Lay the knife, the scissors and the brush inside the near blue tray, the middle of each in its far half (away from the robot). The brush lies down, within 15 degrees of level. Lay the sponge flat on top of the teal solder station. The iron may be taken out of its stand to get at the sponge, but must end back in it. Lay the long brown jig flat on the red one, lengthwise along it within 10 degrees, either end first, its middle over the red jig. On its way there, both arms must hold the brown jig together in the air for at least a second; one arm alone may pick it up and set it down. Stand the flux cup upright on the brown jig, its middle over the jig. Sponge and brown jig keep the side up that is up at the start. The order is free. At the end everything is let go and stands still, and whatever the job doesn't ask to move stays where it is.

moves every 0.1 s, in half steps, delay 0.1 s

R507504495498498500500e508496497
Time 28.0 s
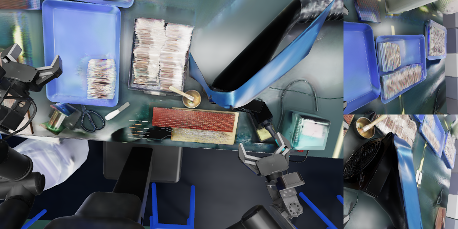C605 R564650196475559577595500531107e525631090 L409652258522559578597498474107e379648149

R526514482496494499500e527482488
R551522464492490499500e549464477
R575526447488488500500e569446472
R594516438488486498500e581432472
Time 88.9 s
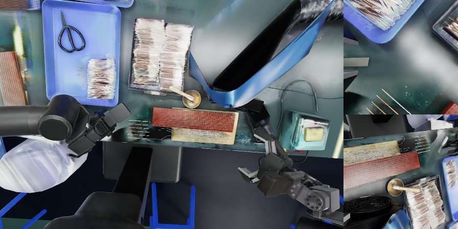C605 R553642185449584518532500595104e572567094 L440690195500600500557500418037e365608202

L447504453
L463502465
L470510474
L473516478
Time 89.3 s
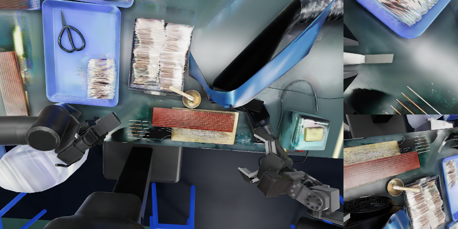C605 R553642185449584518532500595104e572567094 L431690187500600500557500418037e357609197

L474518475
L481514481
L488508490
L495510497
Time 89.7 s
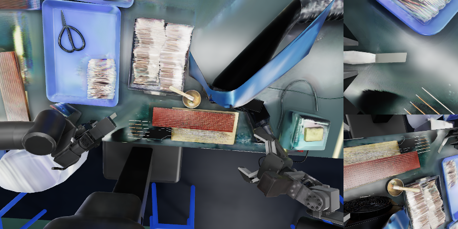C605 R553642185449584518532500595104e572567094 L427693184500600500557500418037e354609194

L498514500
L498518500
L500516500
L500516500
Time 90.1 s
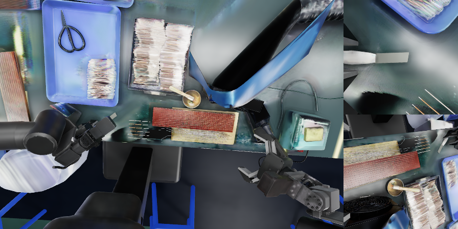C605 R553642185449584518532500595104e572567094 L427696183500600500557500418037e354610193

L500516500
L500512500
L500504500500498500463
L500502502500498500463
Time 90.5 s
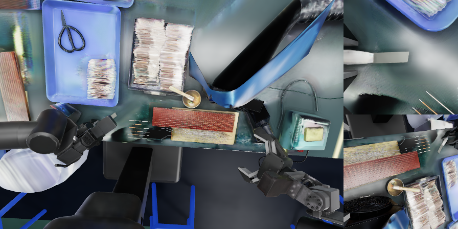C605 R553642185449584518532500595104e572567094 L427698183500600500557500418031e354611193

L500502502500498500475
L500500500500500502479
L500500500500500502479
L500502502500500500479
